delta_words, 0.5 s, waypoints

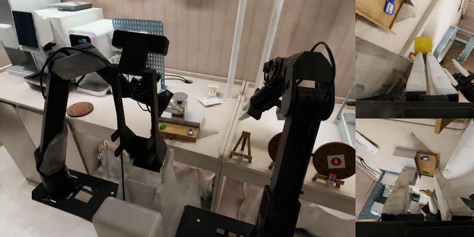R 243 462 659, -31 84 45, -42 31 -86, 35. L -1 487 713, 76 60 25, 50 -79 36, 9. Camera 652, 0 59 81, 100 0 0

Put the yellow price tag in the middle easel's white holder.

R left 119 up 36 away 55 tipaway 25 ccw 20 tipleft 29 open 6 L right 2 up 77 away 25 tipnear 35 cw 11 tipright 35 close 5
